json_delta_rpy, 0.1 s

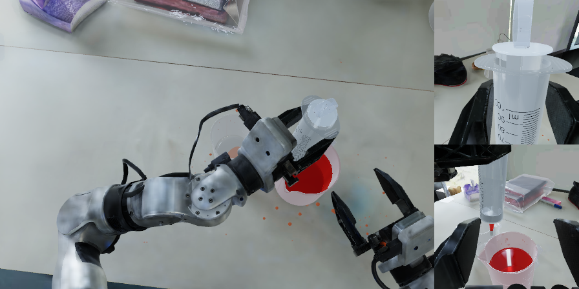R 251 -177 213, 85 53 -2, 52 -85 -6, 62. L 319 -115 267, 63 -78 -2, -78 -63 3, 38. Camera 80 1 925, 29 2 -96, 6 -100 0

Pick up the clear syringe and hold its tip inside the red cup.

{"right": {"grip": 0.75}, "left": {"position": {"x": -0.3, "y": -3.6, "z": -0.3}, "rotation": {"roll": -0.2, "pitch": -0.3, "yaw": 0.2}, "grip": 0.34}}
